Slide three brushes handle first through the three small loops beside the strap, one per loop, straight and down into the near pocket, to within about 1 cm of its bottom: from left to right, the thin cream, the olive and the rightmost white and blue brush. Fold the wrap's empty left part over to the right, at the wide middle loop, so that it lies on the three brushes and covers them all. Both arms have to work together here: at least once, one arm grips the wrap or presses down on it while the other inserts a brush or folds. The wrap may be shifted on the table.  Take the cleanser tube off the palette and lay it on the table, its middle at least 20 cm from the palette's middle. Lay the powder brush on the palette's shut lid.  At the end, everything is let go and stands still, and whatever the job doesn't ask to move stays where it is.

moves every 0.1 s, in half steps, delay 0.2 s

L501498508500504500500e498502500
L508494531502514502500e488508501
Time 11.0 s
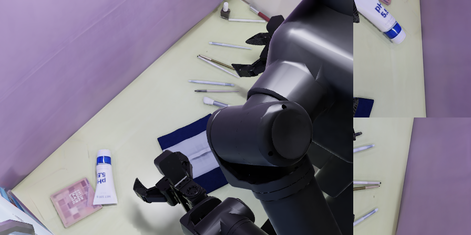C562 R541774450428556540549500587095e652687390 L479780360447559561575498566095e560688270

L514486561506528506500e476516504
L524482588507540508500e464524506
L538484601507552508500e451530509
L551482606505562510500e441534512
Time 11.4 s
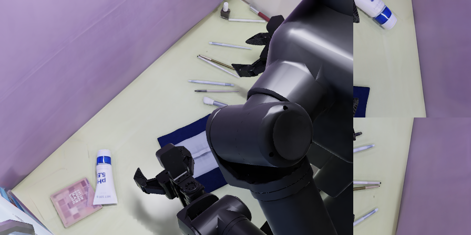C562 R541774450428556540549500587095e652687390 L483778371458556571586499551095e555691271

L562488596501568514500e433534514
L573496581499574516500e427532515
L575508555493578516500e421530519
L568522526485578517500e418526521
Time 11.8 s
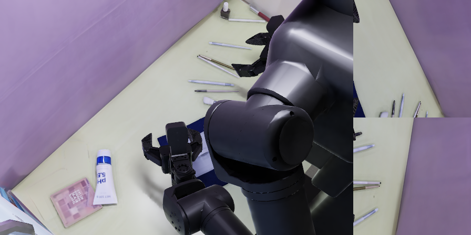C562 R541774450428556540549500587095e652687390 L497776391494553585600507503095e543697273

L554534497479576521500e416520521
L536544470473574520500e418514521
L513548447467568520500e420510521
L488546433467560522500e427504519
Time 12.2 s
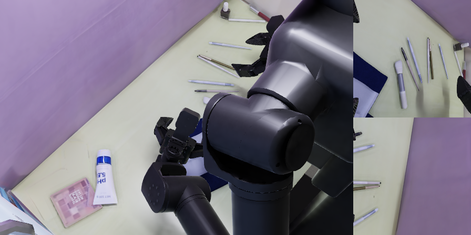C562 R541774450428556540549500587095e652687390 L511783390532567567584513447095e528700277

L473540426467550520500e435500516
L461534425467542518500e443496514
L458524435471534516500e453496513
L461514451479522513500e465496510
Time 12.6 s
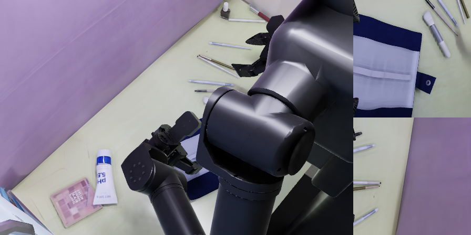C562 R541774450428556540549500587095e652687390 L508792374541585533556505417095e515701280

L476506472488512507500e480496505
L489504487494506504500e492498501
L498502498
hold
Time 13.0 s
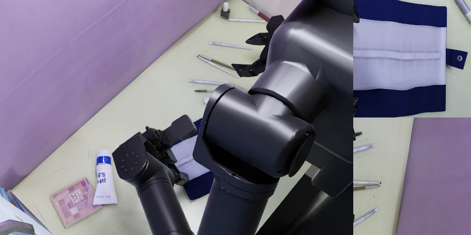C562 R541774450428556540549500587095e652687390 L502794367538590519546499411095e510701282

hold
hold
hold
R490516475495494490484 L494506500500498500480
R479530451491490477484 L490512499500496500480
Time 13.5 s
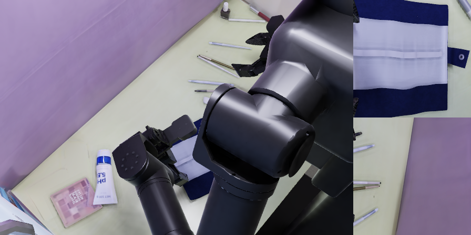C562 R541774450428556540549500587095e651688391 L502794367538591519546499411095e510701282

R473516460493490484486 L492510501502496500482
R469514460493490486477e491518544 L490508503502496500471
R473528452491488477482e483526549 L488512501500494500478
R471516460493488484487 L490510501500496500484
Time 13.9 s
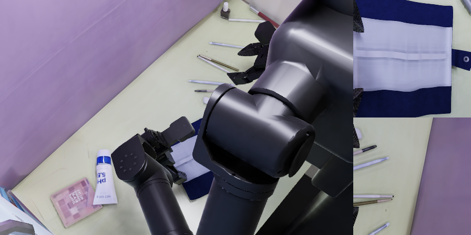C562 R539781441435569532544499590076e649690393 L501796367538591520548499412071e509701283

R466512462493490486478 L490510503500496498473
R471524456493488482482 L488510503502496500478
R466516462493490486487 L490510503502496500484
R472512472495494490478 L494508502500498500488
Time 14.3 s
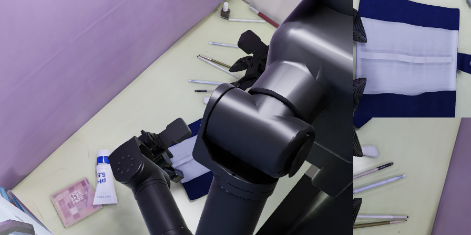C562 R535787430445580522535499593051e644695399 L498799367537590521550499414041e509701284

R476510474495494490482e468522526 L496508502500498500492
R482512475495494490487e472520528 L498508504500498500495
R483508487498494494494 L500508502
R487506487498496494500 L500504502
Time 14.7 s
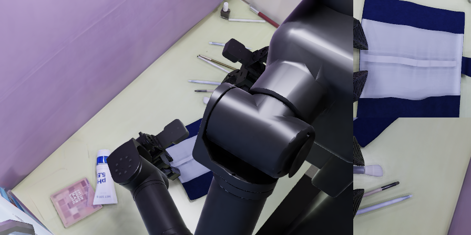C562 R532789424451586516531500595031e637700401 L497800367537591521551499414030e509702284

R491506487498498494500 L500504500
R487504489498498496500 L500504502
R493504492e491506517
R494500498e499502520 L500506502
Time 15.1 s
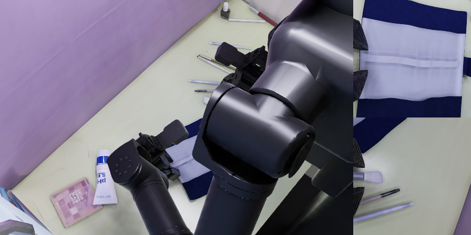C562 R530791422455588514529500596029e634702404 L497801367537591521552499414030e509702285

R500500504 L500512502
L500512502
L500506502502500500471
L500504500500500500471
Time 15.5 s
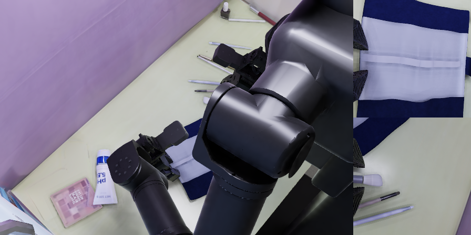C562 R530791421455588513529500596029e633703405 L497803367537590521551499414030e509702286

L500506500500498500476
L500504496500498500490
L500504496500498500490
L500504496498498500490
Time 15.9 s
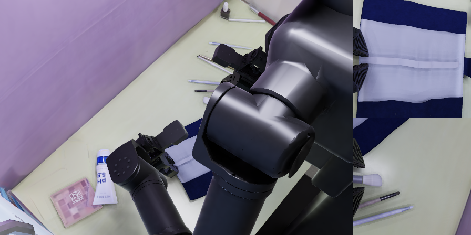C562 R530791421455588514529500596029e633703405 L497802368537590522551500414011e509702286

L500504496
L500504496
L500504496
L500504496
L500504496
L500504496
L500504496
L500504496
R512516503500496500500 L500504496
R526530506500492500500 L500504496
R536540506500490498500 L500504496
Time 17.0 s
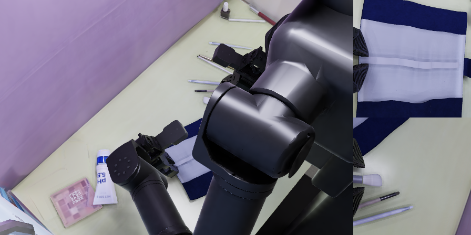C562 R530792421454588513528501596029e634702406 L497802368537590522551499414011e509702286

R536542502500492498500 L500504496
R524540500 L500504496
R512538497 L500504496
R504528496 L500504496
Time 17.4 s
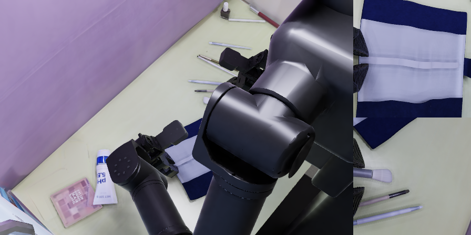C562 R535800423454588511523500597029e636701410 L497802368537590522551499414011e509702286

R504520500 L500504496
R498508498498500500472 L500504496
R502506498498500498472 L500504496
R506508496500500498480 L500504496
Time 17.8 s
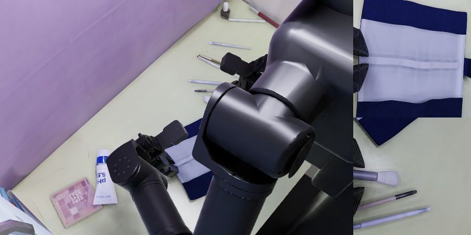C562 R534803423453587511523500597021e635701410 L497802368537590522551499414011e509702286

R510508495500500498486 L500504496
R510508495498500496486 L500504496
R512508495498500496486 L500504496
R512468495 L500504496
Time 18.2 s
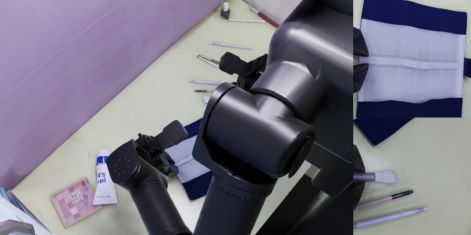C562 R534802423453587511523500597015e635701410 L497802368537590522551499414011e509702286

R512428495 L500504496
R500442500 L500504496
R498480502 L500504496
R506502498 L500504496
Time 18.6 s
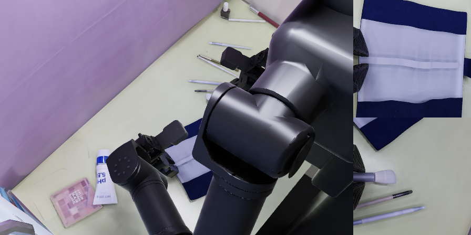C562 R534793423454588511523500597015e637700410 L497802368537590522551499414011e509702286

L500504496
L500504496
L500504496
L500504496
L500504496
L500504496
R507500492500514500490 L500504496
R513498485500530500490 L500504496
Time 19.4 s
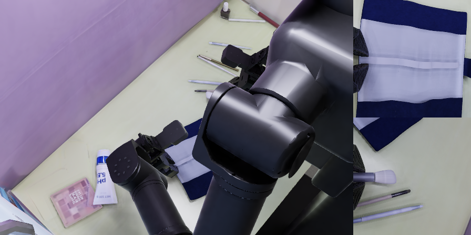C562 R535794422454588510523500597015e638700407 L497802368537590522551499414011e509702286

R514512471498536502490 L500504496
R514524469496534502490 L500504496
R516538477496520498490e494502476 L500504496
R507544488498508498490e491506511 L500504496
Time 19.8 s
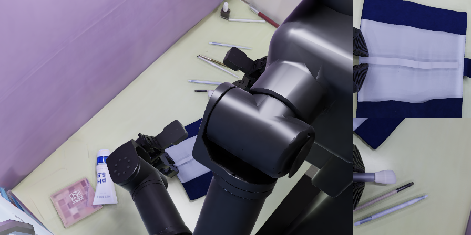C562 R538795420457588522544500590015e638700399 L497802368537590522551499414011e509702286

R500538500 L500504496
R498530500 L500504496
R496514500500498500514 L500504496
R500508498498498500512e497502514 L500504496
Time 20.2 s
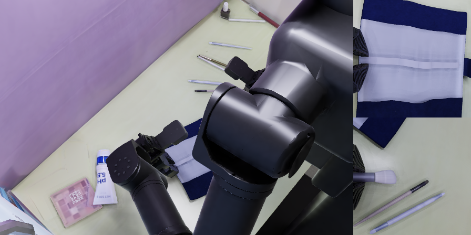C562 R539802419458588523548500588015e637700398 L497802368537590522551499414011e509702286

R504508496498500498509e499502512 L500504496
R506506496 L500504496
R506506498 L500504496
R506506498 L500504496
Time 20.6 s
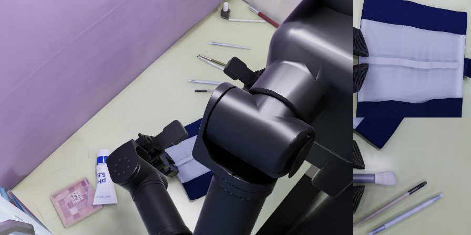C562 R538803419458588522548501588025e636700399 L497802368537590522551499414011e509702286

R504506498 L500504496
R504468500 L500504496
R504430504 L500504496
R486438535 L500504496
R480472561502500504500 L500504496
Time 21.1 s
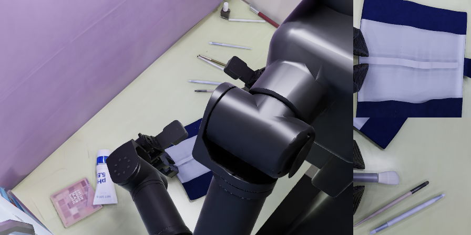C562 R539797419459589522547500588026e637700400 L497802368537590522551499414011e509702286

R475488577e487510551 L500504496
R473492576e483512553 L500504496
R473496582504502502500 L500504496
R473498580 L500504496
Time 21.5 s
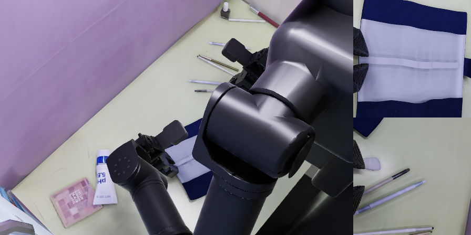C562 R536794431458588522547501588026e636701406 L497802368537590522551499414011e509702286

R481498551 L500504496
R481498553502500502493 L500504496
R476500559500500504493 L500504496
R475498575504502502495 L500504496
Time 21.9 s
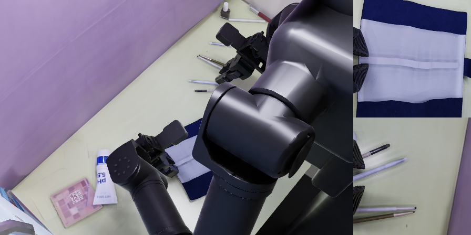C562 R532794442458588522548501588024e632703413 L497802368537590522551499414011e509702286

R481496553 L500504496
R481496541 L500504496
R484498537 L500504496
R485498539 L500504496
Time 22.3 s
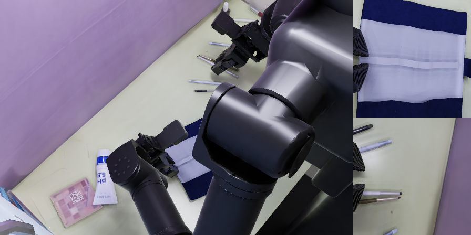C562 R529795453457587524548500588020e628704418 L497802368537590522551499414011e509702286

R486498531500500504500 L500504496
R488498525 L500504496
R491496521 L500504496
R489496519 L500504496
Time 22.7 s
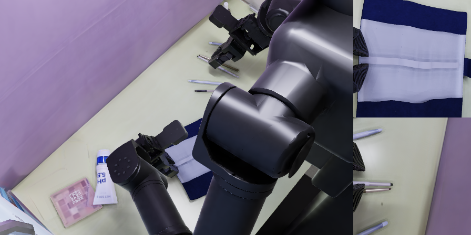C562 R528795459456587523548501588020e626704421 L497802368537590522551499414011e509702286

R491496517 L500504496
R491498515 L500504496
R491498515 L500504496
R491496511 L500504496
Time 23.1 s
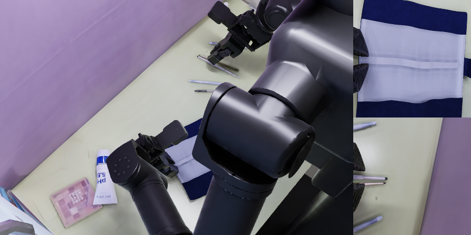C562 R527795462456587524548501588020e625704423 L497802368537590522551499414011e509702286

R493496508 L500504496
R496496502 L500504496
R496498502 L500504496
R496498500 L500504496
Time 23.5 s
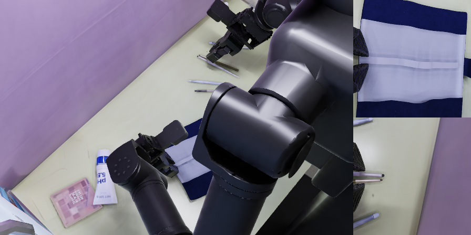C562 R526795464456587524548501587020e624704424 L497802368537590522551499414011e509702286

R496498500 L500504496
R496496502 L500504496
R496498502 L500504496
L500504496
L500504496
L500504496
L500504496
